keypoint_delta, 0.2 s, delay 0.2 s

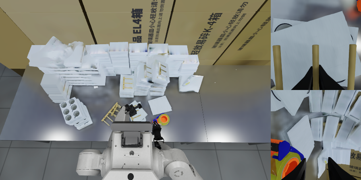R 162 1325 276, -7 37 93, 5 -92 38, 32. L -23 1371 395, 34 93 14, 39 0 -92, 9. Camera 1501, -1 91 41, 100 1 0

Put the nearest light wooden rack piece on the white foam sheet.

R500500500500504498500496502 L525514515497501503505501488
